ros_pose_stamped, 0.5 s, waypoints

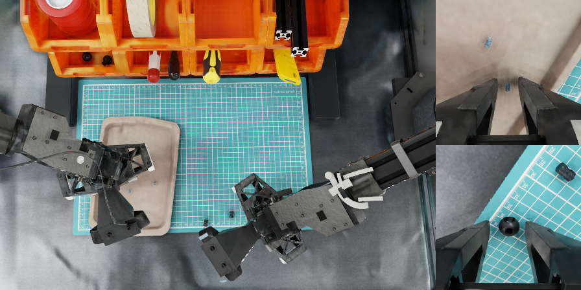R -168 -113 16, 0 -1 -100, 84 54 0, 28. L -83 158 18, 0 1 -100, -32 95 1, 15. Camera -176 -5 800, 18 -4 -98, -3 -100 3
right_pose: {position: {x: -0.1683, y: -0.1127, z: 0.0156}, orientation: {x: 0.482, y: 0.876, z: -0.003, w: 0.004}}
right_gripper: {position: 0.0284}
left_pose: {position: {x: -0.0829, y: 0.1581, z: 0.0184}, orientation: {x: -0.161, y: 0.987, z: 0.006, w: 0.001}}
left_gripper: {position: 0.0150}

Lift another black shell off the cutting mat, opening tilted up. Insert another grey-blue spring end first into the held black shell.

right_pose: {position: {x: -0.1683, y: -0.1128, z: 0.0163}, orientation: {x: 0.485, y: 0.875, z: -0.003, w: 0.004}}
right_gripper: {position: 0.0050}
left_pose: {position: {x: -0.0831, y: 0.1581, z: 0.0148}, orientation: {x: -0.164, y: 0.986, z: 0.005, w: 0.001}}
left_gripper: {position: 0.0000}
